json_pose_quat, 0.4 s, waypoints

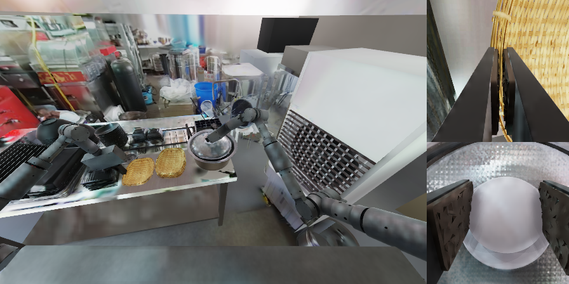R 697 12 148, 42 52 -74, 78 -63 0, 39. L 540 461 46, 11 -24 -96, 16 -95 26, 2. Base. Camera 81 0 655, 75 0 -66, 0 -100 1
{"right": {"position": [0.697, 0.012, 0.148], "rotation": [0.155, -0.841, -0.403, -0.326], "gripper": 0.039}, "left": {"position": [0.540, 0.461, 0.046], "rotation": [0.128, 0.987, 0.086, 0.047], "gripper": 0.002}, "base": [0.000, 0.000, 0.000]}

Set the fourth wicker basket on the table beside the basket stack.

{"right": {"gripper": 0.065}, "left": {"position": [0.540, 0.462, 0.046], "rotation": [0.127, 0.987, 0.087, 0.047], "gripper": 0.026}}
